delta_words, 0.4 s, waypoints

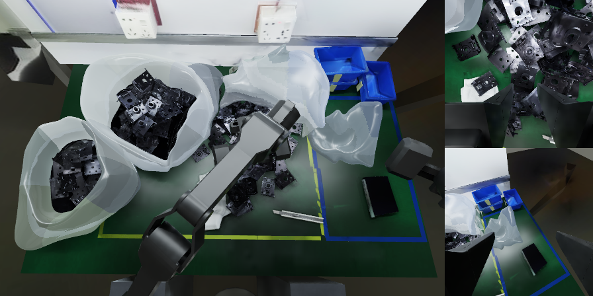R 390 460 156, 31 64 70, 91 1 -42, 86. L 66 680 231, -7 98 18, 98 3 20, 32. Camera 761, 0 94 35, 100 0 0

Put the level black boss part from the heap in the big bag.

R right 0 tipaway 0 L right 2 down 23 away 9 tipaway 0 close 1
